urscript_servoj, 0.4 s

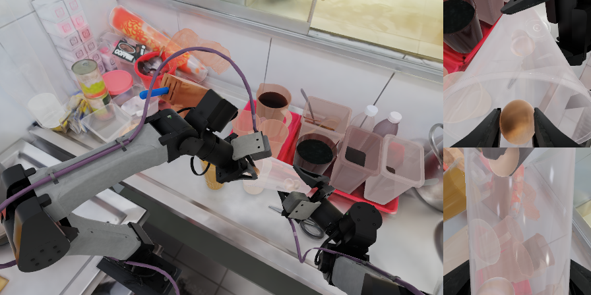R joints 10 87 23 63 -55 -57, 310 -37 207, 43 90 -1, 50 -23 83, 68. L joints -21 69 63 -46 27 28, 268 48 240, 35 -61 -71, -85 -52 3, 23. Camera -60 -49 767, 54 29 -79, 48 -88 0
servoj([0.1734, 1.5129, 0.4003, 1.0997, -0.9554, -0.9961]) # right
rq_move(62) # right
servoj([-0.3612, 1.2098, 1.0938, -0.7972, 0.4680, 0.4868]) # left
rq_move(189) # left

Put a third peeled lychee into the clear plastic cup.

rq_move(67) # right
servoj([-0.3720, 1.2039, 1.0925, -0.7529, 0.4649, 0.4737]) # left
rq_move(197) # left
